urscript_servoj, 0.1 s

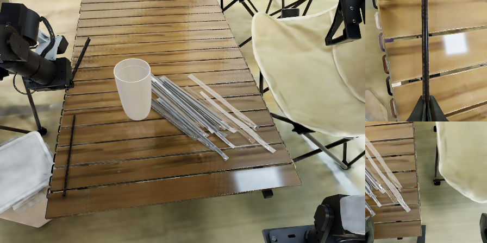R joints -13 76 97 -85 -7 -11, 270 -353 298, 45 1 -89, 0 -100 -2, 98. L joints -6 106 68 -24 12 -5, 432 227 56, 44 -26 -86, -13 -97 22, 5. Camera -81 2 551, 59 -10 -80, -10 -99 5
servoj([-0.2267, 1.3328, 1.6954, -1.4755, -0.1151, -0.1948]) # right
rq_move(0) # right
servoj([-0.1124, 1.8535, 1.1936, -0.4123, 0.2114, -0.0887]) # left
rq_move(243) # left

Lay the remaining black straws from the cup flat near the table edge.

servoj([-0.0402, 1.9565, 1.1010, -0.1038, 0.4334, -0.3001]) # left
rq_move(248) # left
